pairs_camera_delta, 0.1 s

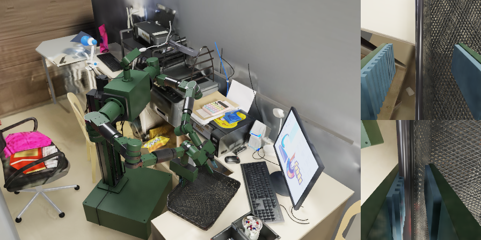R 9 353 1758, -7 80 60, 82 39 -43, 13. L 188 280 1824, 50 83 24, -57 53 -63, 46. Camera 1341, 0 -83 -56

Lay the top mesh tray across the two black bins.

R: position x=+0 y=+1 z=+1 rotation rx=+0.1 ry=+0.1 rz=+0.0 grip=-13 | L: position x=+2 y=+3 z=+1 rotation rx=+0.0 ry=-0.1 rz=-0.1 grip=-1
